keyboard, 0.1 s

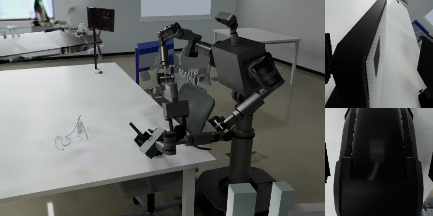R 90 790 1802, 11 97 -22, 89 0 46, 72. L -80 726 1570, -38 18 91, 65 -65 41, 61. Camera 840, 0 34 94, 100 0 0

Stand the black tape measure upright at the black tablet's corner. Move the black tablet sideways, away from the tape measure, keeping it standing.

R> a1 x35 L> d5 r1 w1 i1 e1 x14
